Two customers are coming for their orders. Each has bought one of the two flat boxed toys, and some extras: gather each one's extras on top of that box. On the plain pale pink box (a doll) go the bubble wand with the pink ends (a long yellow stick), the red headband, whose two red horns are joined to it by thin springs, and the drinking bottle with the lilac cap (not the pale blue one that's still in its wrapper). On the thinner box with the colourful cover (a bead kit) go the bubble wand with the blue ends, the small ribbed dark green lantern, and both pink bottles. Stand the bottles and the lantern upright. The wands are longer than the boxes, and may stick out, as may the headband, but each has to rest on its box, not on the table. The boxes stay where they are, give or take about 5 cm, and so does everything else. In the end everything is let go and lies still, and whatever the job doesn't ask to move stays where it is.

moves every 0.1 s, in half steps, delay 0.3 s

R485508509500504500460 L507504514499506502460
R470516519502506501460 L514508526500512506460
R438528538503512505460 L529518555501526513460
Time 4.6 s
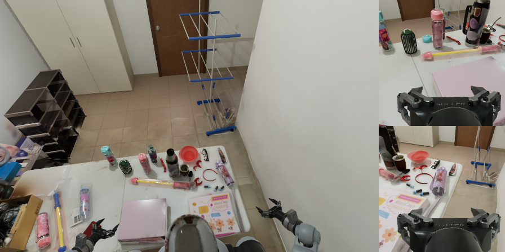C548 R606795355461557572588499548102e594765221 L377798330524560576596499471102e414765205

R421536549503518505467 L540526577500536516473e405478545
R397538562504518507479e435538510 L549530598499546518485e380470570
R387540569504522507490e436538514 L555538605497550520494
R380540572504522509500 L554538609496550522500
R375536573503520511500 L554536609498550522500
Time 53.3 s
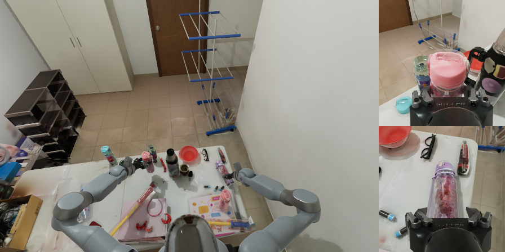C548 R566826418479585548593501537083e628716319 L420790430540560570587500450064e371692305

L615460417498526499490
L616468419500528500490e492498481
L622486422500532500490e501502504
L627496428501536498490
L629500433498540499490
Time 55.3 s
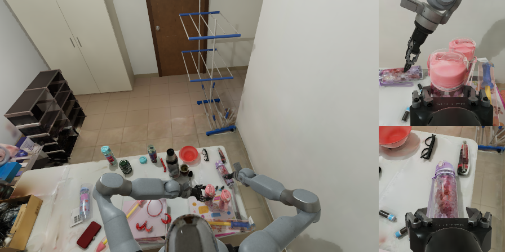C548 R566826418479585548593501537083e628716319 L530799368579559515519499402064e400697336

L499512504
L499506502e509494504
Le507490504
hold
L497500503
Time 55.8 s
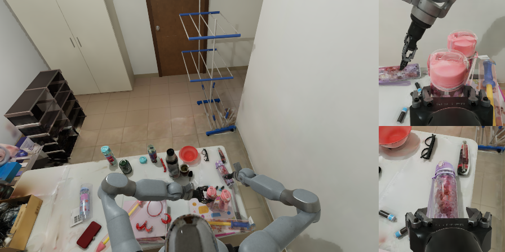C548 R566826418479585548593501537083e628716319 L532804368579559515519499402064e404701338

hold
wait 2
L499498502502500501525
L498498501502502501525
L499498498500502500521
L499502498500500500507
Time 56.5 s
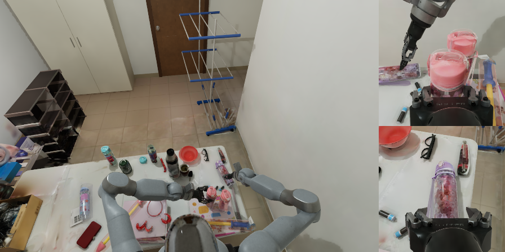C548 R566826418479585548593501537083e628716319 L532804368579559515519500402065e404700338

L482492497
L467482493
L440466492498496501500e453460467
L421458487497494503500e437452450
L398456494497488505500
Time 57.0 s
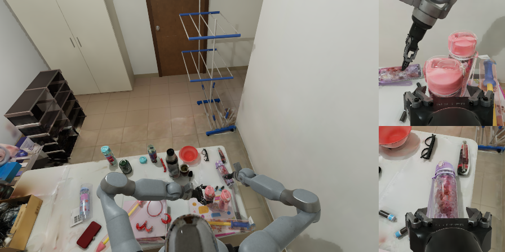C548 R566826418479585548593501537083e628716319 L530802369579559516519501402087e402698336

L388458495494484507500
L382462502494478509514
L384466509496476509514
L382476514496474509510e427496402
L381482520494470507500e433508400
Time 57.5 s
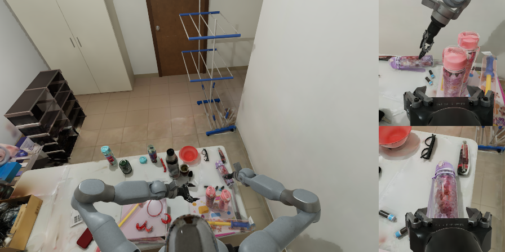C548 R566826418479585548593501537083e628716319 L505791370574563523530499405089e384687321

L381488529495468505500
L383494535495466505500
L383504544497464503500
L383510550498462501500
L380518555498460501500
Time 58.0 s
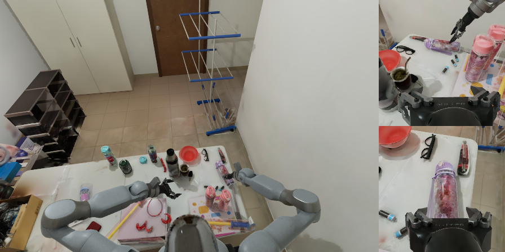C548 R566826418479585548593501537083e628716319 L473786376561569539555498417101e368686297

L381520560498460499500
L381522558496460499500e485530469
L380522555496460499500e490528477
L379516553498460499500
L377516550498460499500
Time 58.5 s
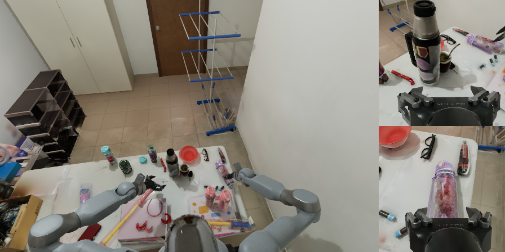C548 R566826418479585548593501537083e628716319 L444789390544570556580497441101e362691284

L378518548496460501500
L375520550496462501500
L379524551499464504500
L377530552499462504500
L383538552499464504500
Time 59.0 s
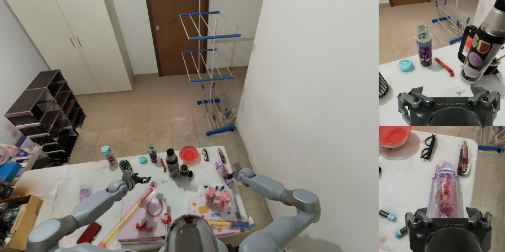C548 R566826418479585548593501537083e628716319 L413793403522571566596495474101e361695282

L382540556500464506500
L386548555500466506500
L390550558501468504500
L399550554501472504500
L410548551500476506500
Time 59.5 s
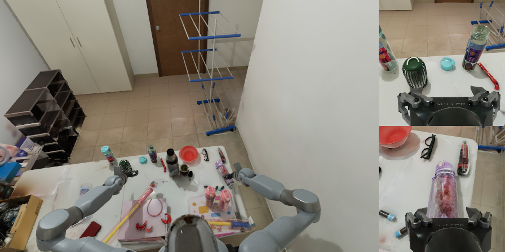C548 R566826418479585548593501537083e628716319 L383802417497572570600497507101e364696291

L440538540501486504500
L460530533501492502500
L479516517
L494506507
hold
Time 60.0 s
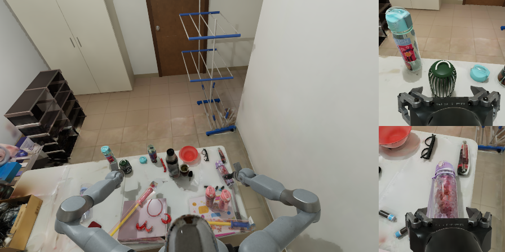C548 R566826418479585548593501537083e628716319 L364813429482571568597500526101e370701306

L504502499
L504502499
L504502499
L504502499
L504502499
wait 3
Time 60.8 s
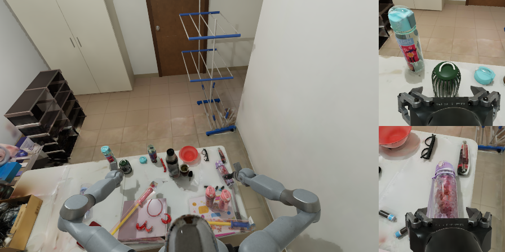C548 R566826418479585548593501537083e628716319 L362814430480571568596500527101e372703309

L497512510
L496522522
L488536538
L480542551
L476540545e545532555
L473530538e543526549
L476520529
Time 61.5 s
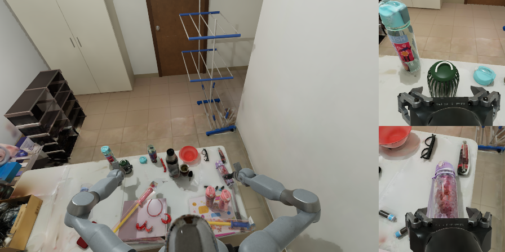C548 R566826418479585548593501537083e628716319 L363821436482571568596499526101e375707314

L478518519
L484514514498498501460
L490510514499500502460
L495500511502500501460
L495500503500500500460e510494509
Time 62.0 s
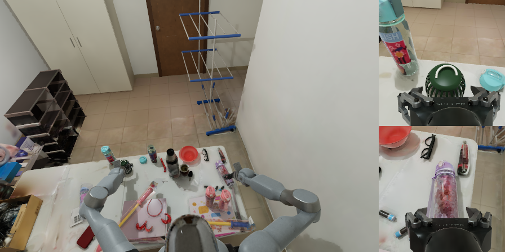C548 R566826418479585548593501537083e628716319 L359828443481571568596500527096e384714323

L498500499500500500460e508492508
L498500499499500502460
L501486498
L503472495
L516454488500504500490
